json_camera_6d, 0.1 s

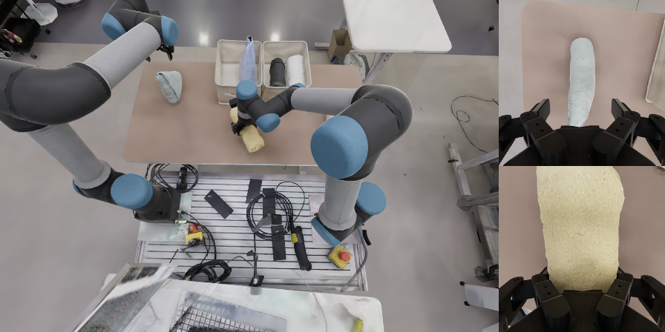R -12 -166 1073, -1 36 93, 91 -39 16, 67. L -388 -464 996, -1 35 94, 100 -7 4, 85. Camera 1000, 1 -35 -94
{"right": {"position": [-0.012, -0.166, 1.073], "rotation": [-0.417, -0.851, 0.319, 0.909, -0.387, 0.156], "gripper": 0.067}, "left": {"position": [-0.388, -0.464, 0.996], "rotation": [-0.079, -0.934, 0.347, 0.997, -0.069, 0.041], "gripper": 0.085}}

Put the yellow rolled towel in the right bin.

{"right": {"position": [-0.013, -0.178, 1.049], "rotation": [-0.418, -0.852, 0.315, 0.908, -0.388, 0.155], "gripper": 0.027}, "left": {"position": [-0.388, -0.464, 0.996], "rotation": [-0.079, -0.935, 0.346, 0.997, -0.070, 0.040], "gripper": 0.085}}
